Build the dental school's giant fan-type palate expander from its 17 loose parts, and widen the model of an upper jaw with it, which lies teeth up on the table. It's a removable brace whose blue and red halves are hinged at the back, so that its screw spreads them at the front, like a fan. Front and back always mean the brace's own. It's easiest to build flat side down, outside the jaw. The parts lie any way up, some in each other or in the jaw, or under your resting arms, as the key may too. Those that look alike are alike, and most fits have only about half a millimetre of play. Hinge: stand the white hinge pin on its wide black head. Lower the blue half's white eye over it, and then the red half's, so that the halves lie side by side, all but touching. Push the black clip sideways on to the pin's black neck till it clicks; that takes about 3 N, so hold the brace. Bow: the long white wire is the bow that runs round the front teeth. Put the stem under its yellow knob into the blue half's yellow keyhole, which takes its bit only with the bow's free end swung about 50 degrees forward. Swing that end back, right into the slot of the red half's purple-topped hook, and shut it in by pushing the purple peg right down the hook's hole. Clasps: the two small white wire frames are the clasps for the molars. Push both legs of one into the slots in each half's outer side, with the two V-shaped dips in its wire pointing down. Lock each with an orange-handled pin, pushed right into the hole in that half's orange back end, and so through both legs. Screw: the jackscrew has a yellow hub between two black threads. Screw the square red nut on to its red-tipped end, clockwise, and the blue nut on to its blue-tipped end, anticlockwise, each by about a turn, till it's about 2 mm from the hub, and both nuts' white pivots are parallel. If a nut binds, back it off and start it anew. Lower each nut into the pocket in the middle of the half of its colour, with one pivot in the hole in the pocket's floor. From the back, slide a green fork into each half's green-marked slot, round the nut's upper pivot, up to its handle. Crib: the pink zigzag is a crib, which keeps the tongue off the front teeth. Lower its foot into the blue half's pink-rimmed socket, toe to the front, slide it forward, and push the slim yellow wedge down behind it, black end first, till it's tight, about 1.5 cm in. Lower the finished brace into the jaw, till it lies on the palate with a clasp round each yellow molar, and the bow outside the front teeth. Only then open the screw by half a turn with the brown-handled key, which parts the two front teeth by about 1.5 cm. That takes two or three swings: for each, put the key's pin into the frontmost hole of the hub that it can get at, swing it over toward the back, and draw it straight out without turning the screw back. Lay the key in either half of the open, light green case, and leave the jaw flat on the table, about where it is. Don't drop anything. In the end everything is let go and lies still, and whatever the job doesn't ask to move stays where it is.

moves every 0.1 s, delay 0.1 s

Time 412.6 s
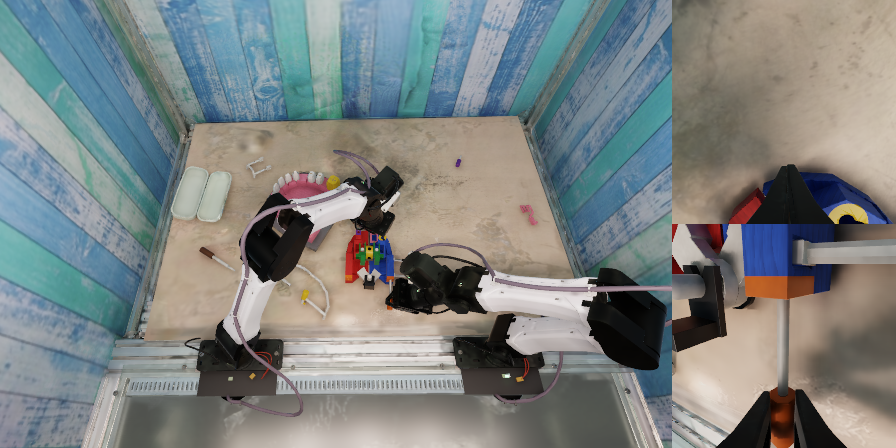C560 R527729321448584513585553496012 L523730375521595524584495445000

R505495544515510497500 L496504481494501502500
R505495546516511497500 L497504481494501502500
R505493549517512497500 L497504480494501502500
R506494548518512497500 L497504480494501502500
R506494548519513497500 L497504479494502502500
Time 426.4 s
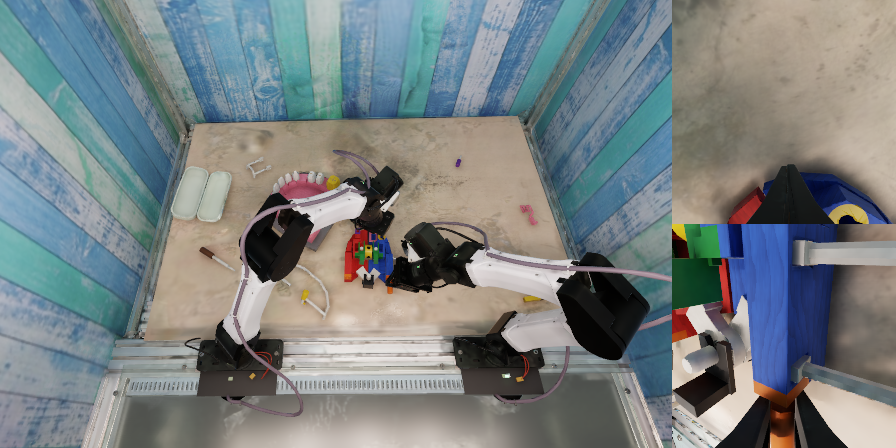C560 R528728332446584508584555496013 L522730376520595525584496446000

R497495519504502500500 L496509487494501503500
R497495518504502500500 L496509486494502503500
R497495519504502500500 L496509486494502503500
R497495519504502500500 L496509486494501503500
R497495519504502500500 L496509486494501503500
R497495519504502500500 L496509486494501503500
R497495519504502500500 L496509487494501503500
R497495519504502500500 L496509486494501503500
R497495519504502500500 L496509486494502503500
R497495519504502500514 L496509486494502503500
R497495519504502500512 L496509486494501503500
R496494519504502501508 L496509486494501503500
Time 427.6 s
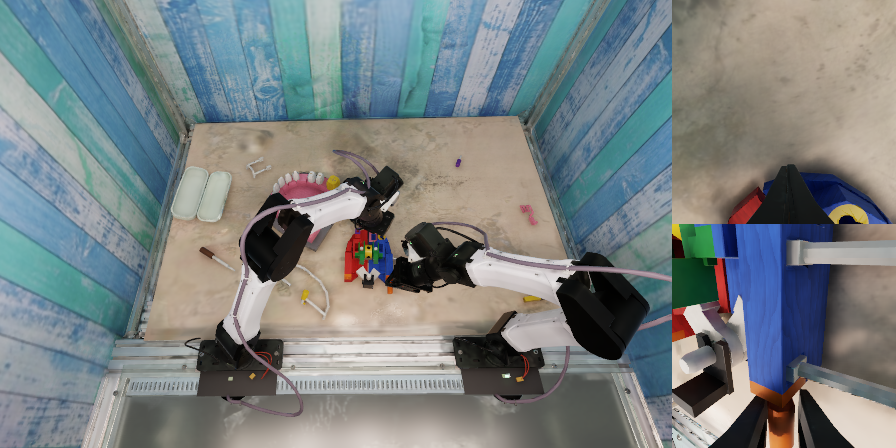C560 R529729332447584508584554495025 L522730376520595525584496446000

R494492519505501502500 L496509486494501503500
R494493519505501502500 L496509486494502503500
R494493519506501502500 L496509486494502503500
R495494515505501501500 L496509486494502503500
R496495511504501501500 L496509486494501503500
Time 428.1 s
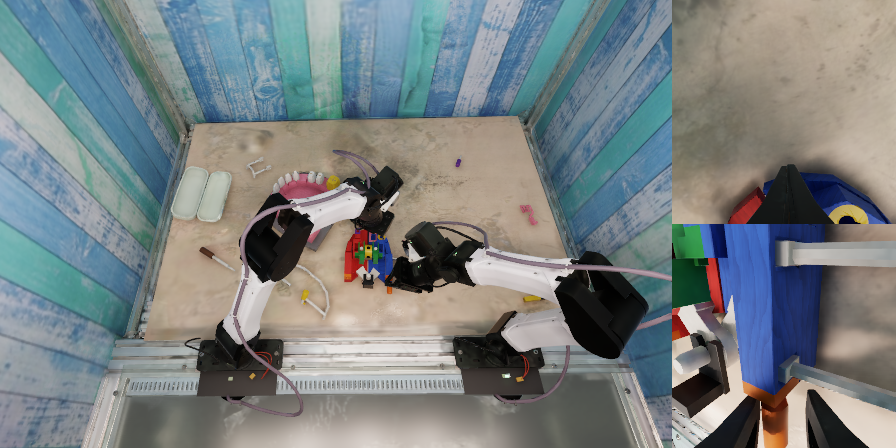C560 R529729332447584507584554495025 L522730376520595525584496446000

R497497507504501501500 L496509486494501503500
R498498504503501501500 L496509486494501503500
R498498503503500501500 L496509486494502503500
R498498503506502500500 L496509486494502503500
R498498502509504500500 L496509486494501503500
R498498501511506500500 L496509486494501503500
R498498501511507501500 L496509486494501503500
R498498499510507502500 L496509486494502503500
R498498498510507502500 L496509486494502503500
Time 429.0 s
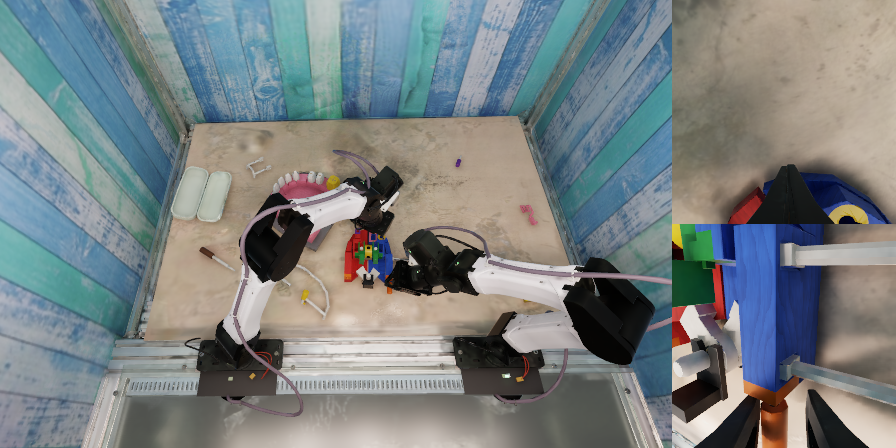C560 R529729333449584520585552497025 L522730376520595525584496446000

R499498497510507502500 L496509486494502503500
R499498496509506501500 L496509486494501503500
R500499495509506501500 L496509486494501503500
R500500495508506501500 L496509486494501503500
R500501495505504501500 L496509486494502503500
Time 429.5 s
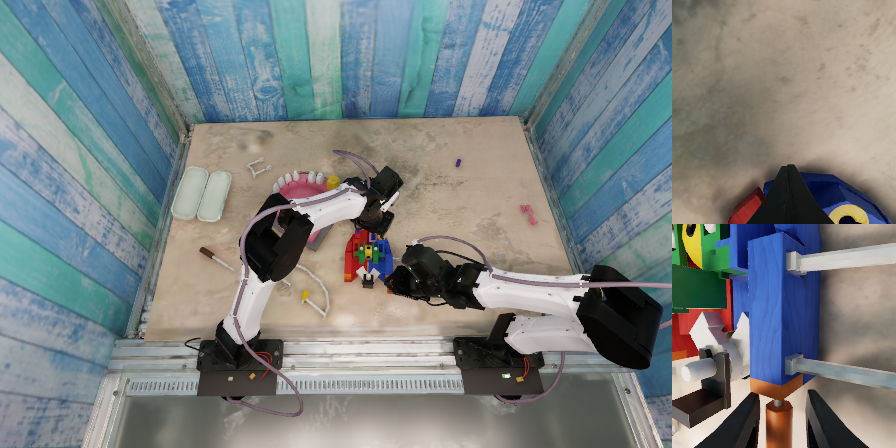C560 R529728333452579537585553497025 L522730376520595525584496446000

R501502494 L496509486494502503500
R501502494 L496509486494501503500
R500502493 L496509486494501503500
R500502493 L496509486494501503500
R500502492 L496509486494502503500
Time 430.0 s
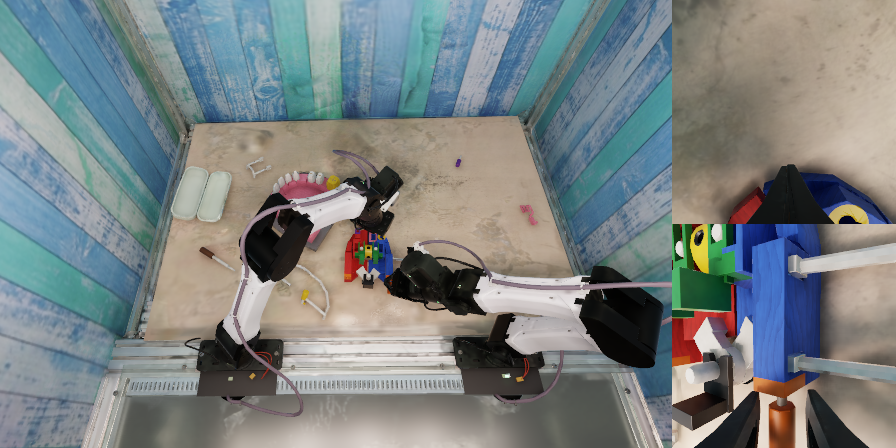C560 R529728333452578540584553496025 L522730376520595525584496446000

R500502493 L496509486494502503500
R501503494 L496509486494502503500
R501504495 L496509486494501503500
R501506493497498499500 L496509486494501503500
R502508492497497498500 L496509486495501503500
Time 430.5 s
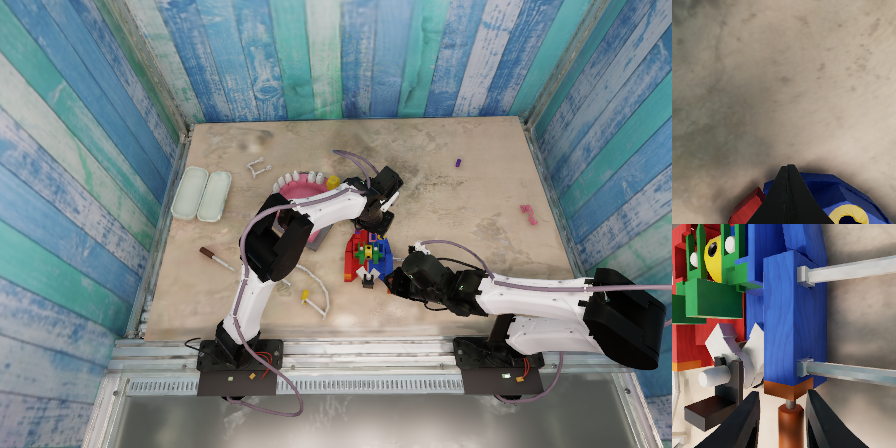C560 R528727334451576542583556496025 L522730376520595525584496446000

R502507492497497498500 L496509486495502503500
R501506493497497498500 L496509486494502503500
R501505493497498498500 L496509486494502503500
R501505494497498499500 L496509486494501503500
R502505495497498498500 L496509486494501503500
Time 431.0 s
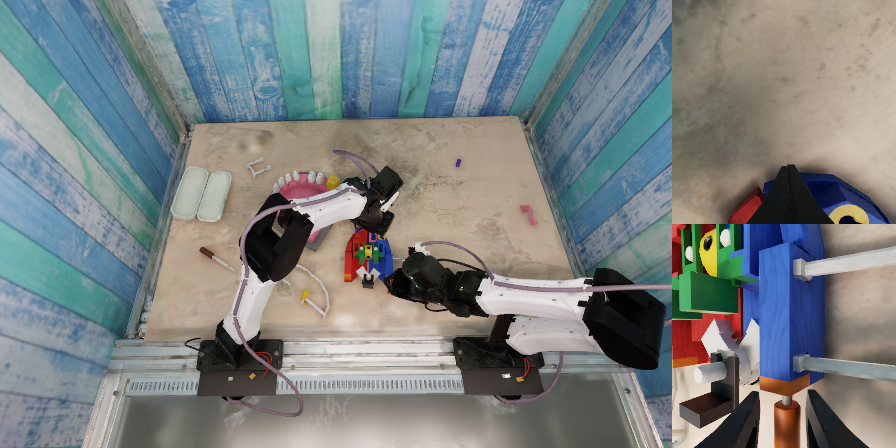C560 R528727333451577541583555497025 L522730376520595525584496446000

R503505496498499498500 L496509486494501503500
R503504498 L496509486495502503500
R503503499 L496509486495502503500
R502502499 L496509486494502503500
R502502500 L496509486494501503500
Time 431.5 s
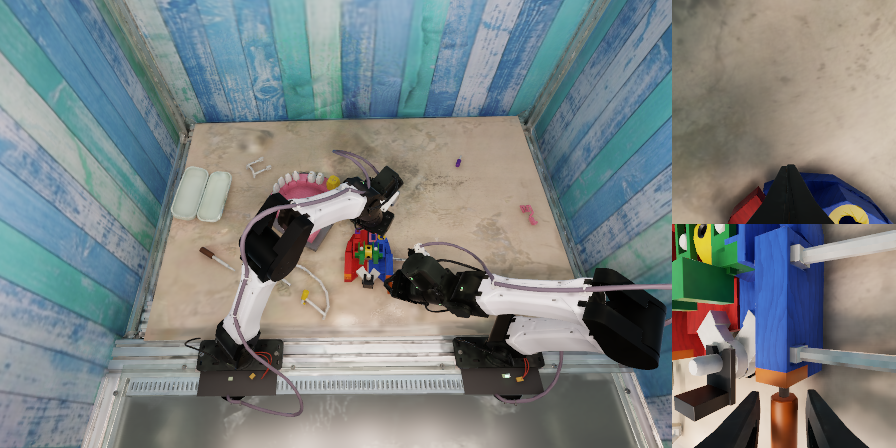C560 R529728332451578539584554496025 L522730376520595525584496446000

L496509486494501503500
L496509486494501503500
L496509486495502503500
R499500498 L496509487495502503500
R498501495 L496509486494502503500
R497501494501501500500 L496509486494501503500
R498500496501502500495 L496509486494501503500
